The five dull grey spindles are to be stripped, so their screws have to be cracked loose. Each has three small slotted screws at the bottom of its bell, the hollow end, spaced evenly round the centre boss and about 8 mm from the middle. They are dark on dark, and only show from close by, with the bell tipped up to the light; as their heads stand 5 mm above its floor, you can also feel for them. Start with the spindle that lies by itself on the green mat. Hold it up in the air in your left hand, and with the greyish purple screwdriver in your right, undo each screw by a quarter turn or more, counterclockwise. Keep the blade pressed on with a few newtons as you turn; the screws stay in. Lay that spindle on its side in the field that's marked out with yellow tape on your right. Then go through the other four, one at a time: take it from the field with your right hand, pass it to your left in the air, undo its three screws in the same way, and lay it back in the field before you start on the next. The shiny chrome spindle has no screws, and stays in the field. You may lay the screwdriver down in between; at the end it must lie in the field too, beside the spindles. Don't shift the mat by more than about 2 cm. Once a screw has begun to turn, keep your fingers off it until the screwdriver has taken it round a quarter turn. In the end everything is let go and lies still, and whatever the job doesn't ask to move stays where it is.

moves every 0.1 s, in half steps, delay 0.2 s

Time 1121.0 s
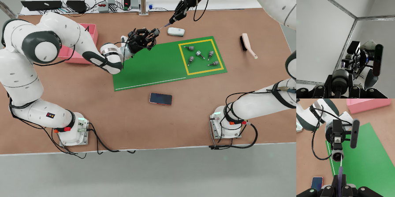C572 R533652405443580483509526596010e629587311 L516663400582446519443426537030e397609339

R504492496
R504494496
R506496496
R506498496
R506500496
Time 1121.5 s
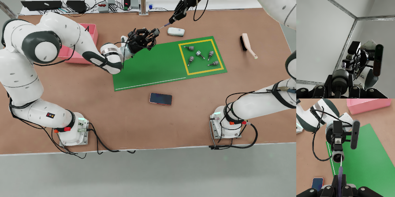C572 R532651405442580483509527596010e629587311 L516663400582446519443426537030e397609339

R506500496
R506500496
R506500496
R506498496
R506498496
R506498496
R506498496
R506498496
R506498496
R504498496
R502498496
R502498496
R502498496
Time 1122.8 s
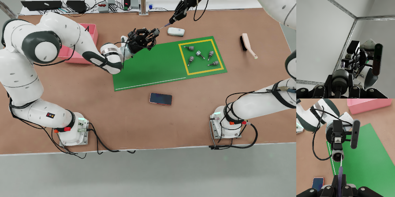C572 R533651405442579483508527596010e629587312 L516663400582446519443426536030e397609339

hold
hold
hold
hold
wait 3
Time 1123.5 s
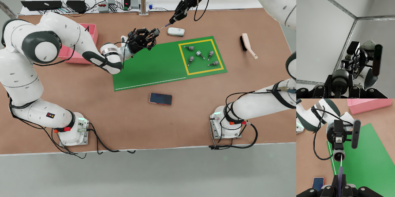C572 R533651404442580483508527596010e629587311 L516663400582446519443426536030e397609339

hold
R498500504
R496500504
R496500504
R494502504
R494502504
R494504504
R492506504
R492506504
R492506504
R490506504
R490506504
R492504504
R492504504
R494504506
R494504504
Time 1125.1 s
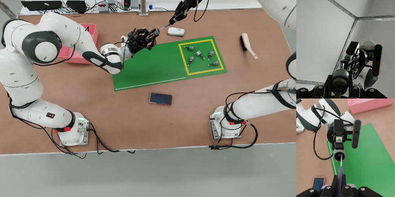C572 R533652404442580483508527596010e629587311 L516663400582446519443426537030e397609339

R496502504
R498502502
R498500502
hold
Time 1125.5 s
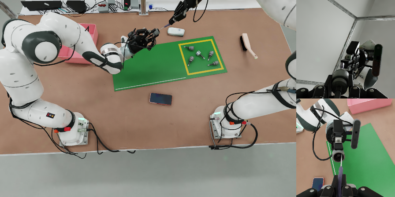C572 R532652404442580483509527596010e629587311 L516663400582446519443426537030e397609339

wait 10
R496500502
R496500502
R496502500
R494502500
R494502498
R494504498
R494504498
R494504498
R494504498
R494504498
R494504498
R494504498
R494504498
R494504498
R494504498
R494504498
R504496500
R516490503
R522486505
R528482505
R524482503
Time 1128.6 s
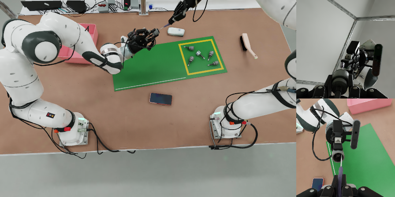C572 R532652405442579483508527596010e628587312 L515663400582446519443427537030e397609339

R520480501
R516484501 L498504502
R512488499 L498506502
R510492496 L498506502
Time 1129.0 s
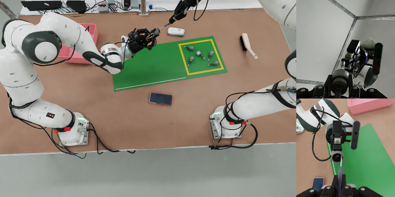C572 R533651405442579482508527596010e629587312 L516662400582446519443427537030e397609339

R508496496 L498506502
R506498496 L498506502
R506500498 L496506502
R508500498 L496506502
R508502498 L498504502
R508502498
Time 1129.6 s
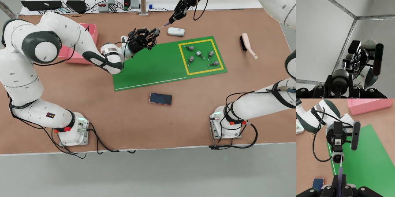C572 R532651405442579482508527596010e629587312 L516662400582446519443427537030e398609339

R508502498
R508502498
R508500498
R508500498
R508500498
R508500498
R508500498
R508500498
R508500496
R506500496
R506500494
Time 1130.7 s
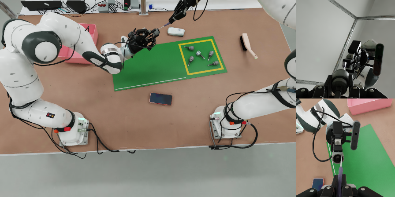C572 R532651405442579483508527596010e628587312 L516663400582446519443426537030e398609339

R506500494
R504500494
R504500494
R502500494
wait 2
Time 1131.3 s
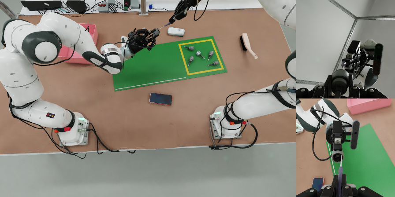C572 R533651405442579483508527596010e629587312 L516663400582446519443426537030e398609339

hold
hold
hold
hold
